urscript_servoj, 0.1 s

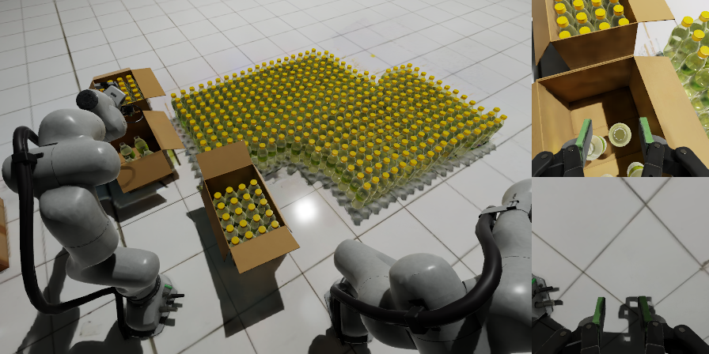R joints -30 -40 -42 -137 -26 103 -43, 63 -780 331, 0 0 -100, -22 -98 0, 41. L joints -5 10 22 -121 -15 172 14, 687 609 315, 65 21 -73, 30 -95 0, 57. Camera -236 -65 1104, 59 1 -80, 2 -100 0
servoj([-0.5168, -0.7056, -0.7281, -2.3895, -0.4569, 1.8018, -0.7507]) # right
rq_move(141) # right
servoj([-0.0840, 0.1704, 0.3855, -2.1047, -0.2628, 3.0024, 0.2447]) # left
rq_move(96) # left

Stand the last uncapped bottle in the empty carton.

servoj([-0.0998, 0.1605, 0.3991, -2.1191, -0.2438, 2.9995, 0.2262]) # left
rq_move(97) # left
